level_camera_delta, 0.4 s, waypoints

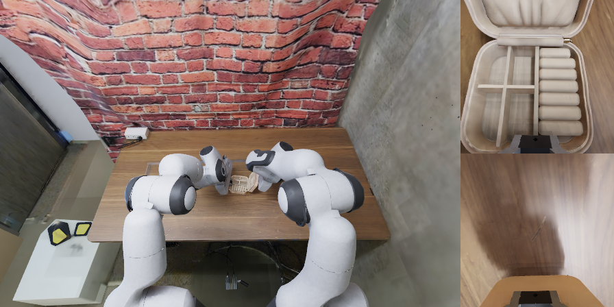R 122 1044 653, -35 94 3, -15 -2 -99, 0. L -32 1100 664, 37 93 -6, -15 -1 -99, 0. Camera 1140, -2 79 62, 100 3 0

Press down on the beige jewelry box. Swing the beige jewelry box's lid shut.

R451478503500500506500 L500511500501499500500
